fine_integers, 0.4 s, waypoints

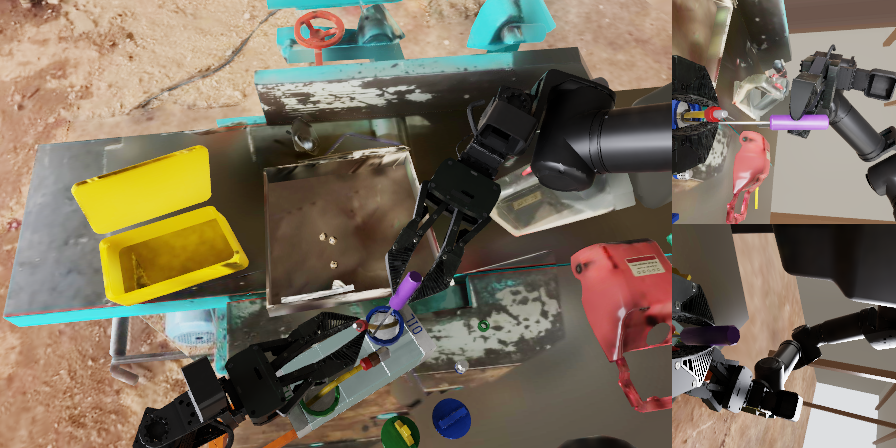R 321 -137 204, -48 85 -22, 85 51 15, 17. L 328 -80 127, 4 -100 -6, -100 -4 0, 15. Camera 173 34 757, 42 -23 -88, -48 -88 0
32112,-13733,20354,-8274,-16897,-8526,1744,32808,-8020,12742,12777,-12347,12090,1487

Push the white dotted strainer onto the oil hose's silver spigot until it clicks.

29931,-15735,22890,-8641,-17742,-7892,0,32746,-8022,12826,12717,-12242,12169,0
